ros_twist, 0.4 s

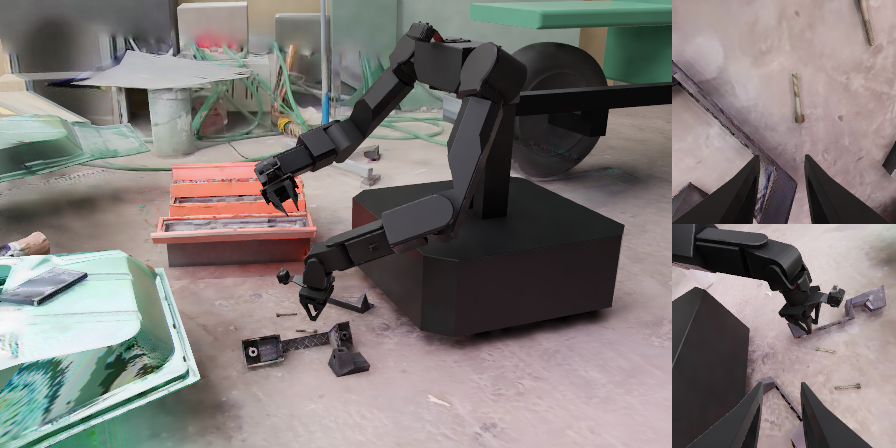R 422 -103 287, -14 88 -46, 89 -9 -44, 29. L 428 118 79, 0 -21 -98, -60 -78 17, 35. Camera 943 1687 925, -32 -88 -34, -94 34 0

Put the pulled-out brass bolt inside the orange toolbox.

right_twist: {linear: {x: 0.000, y: 0.000, z: 0.000}, angular: {x: 0.00, y: 0.00, z: 0.00}}
right_gripper: {position: 0.030}
left_twist: {linear: {x: 0.004, y: -0.032, z: -0.029}, angular: {x: 0.23, y: -0.14, z: 0.14}}
left_gripper: {position: 0.028}
